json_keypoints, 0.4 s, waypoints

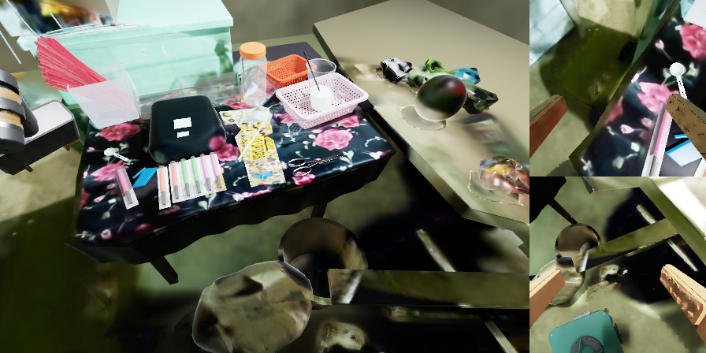R 448 -477 161, 48 -10 -87, -35 -93 -8, 72. L 734 472 147, 34 46 -82, 80 -59 0, 72. Base. Head 0 52. Camera 341 -4 545, 64 0 -76, 0 -100 0
{"right": {"points": [390.7, -465.6, 266.0, 463.8, -434.4, 165.0, 431.8, -520.3, 157.2]}, "left": {"points": [693.3, 415.9, 245.2, 771.2, 444.3, 147.0, 697.2, 498.9, 147.2]}, "base": [0.0, 0.0, 0.000], "head": [0.000, 0.900]}

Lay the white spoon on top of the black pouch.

{"right": {"points": [390.9, -465.8, 266.0, 464.0, -434.6, 165.0, 432.0, -520.5, 157.2]}, "left": {"points": [693.1, 416.2, 245.3, 771.0, 444.4, 147.0, 697.0, 499.1, 147.2]}, "base": [19.8, -5.7, 0.002]}
